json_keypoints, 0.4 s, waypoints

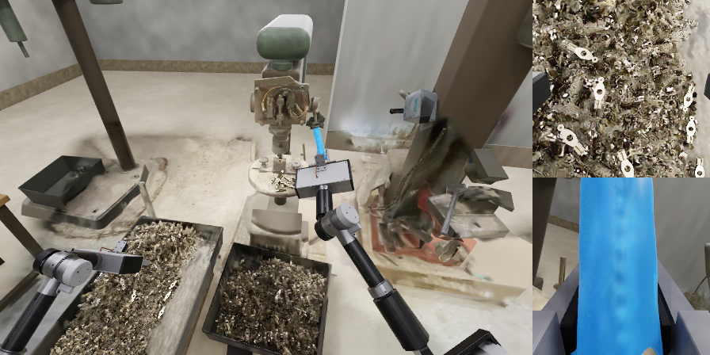R 822 -181 615, 98 -15 10, -17 -92 34, 21. L 618 416 349, 57 -9 -82, -17 -99 0, 82. Base. Camera 140 0 1038, 80 0 -60, 0 -100 0
{"right": {"points": [704.1, -163.3, 603.1, 825.7, -162.2, 607.6, 818.8, -199.8, 621.5]}, "left": {"points": [549.3, 427.0, 447.1, 609.3, 365.4, 349.1, 626.2, 465.9, 349.3]}, "base": [0.0, 0.0, 0.000]}

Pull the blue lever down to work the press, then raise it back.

{"right": {"points": [672.7, -160.6, 636.4, 793.7, -153.7, 628.4, 790.9, -188.0, 640.7]}, "left": {"points": [554.4, 404.5, 448.8, 618.9, 367.7, 349.9, 636.5, 423.6, 358.4]}, "base": [0.1, 0.0, 0.000]}
